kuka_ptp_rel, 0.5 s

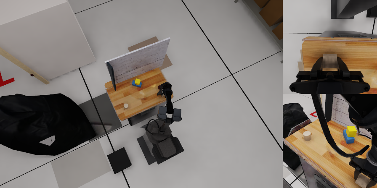R joints -34 6 38 0 43 -35, 217 -145 28, -2 0 -100, -1 100 0, 29. Camera -10 154 1151, 24 -14 -96, -44 -90 2

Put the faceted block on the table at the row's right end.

PTP_REL {A1 -0.14, A2 2.33, A3 0.34, A4 0.03, A5 -2.71, A6 -0.14}
GRIP(0.0)
